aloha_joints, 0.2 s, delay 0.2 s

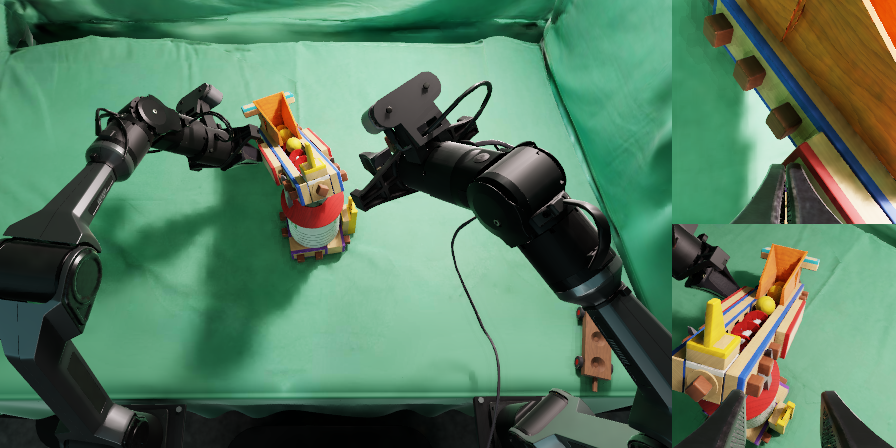R joints 36 81 -87 0 55 -3, 310 -67 327, 57 42 -70, 60 -80 1, 32. L joints -10 114 -86 -39 51 5, 437 123 108, 26 -58 -77, 6 -79 61, 0. Camera 0 0 851, 38 -2 -92, -2 -100 1
[-0.177, 1.994, -1.501, -0.673, 0.897, 0.092, 0.00, 0.636, 1.408, -1.524, 0.007, 0.961, -0.053, 0.33]

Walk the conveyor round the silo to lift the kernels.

[-0.178, 2.227, -1.786, -0.884, 1.071, 0.059, 0.00, 0.636, 1.408, -1.524, 0.007, 0.961, -0.053, 0.31]
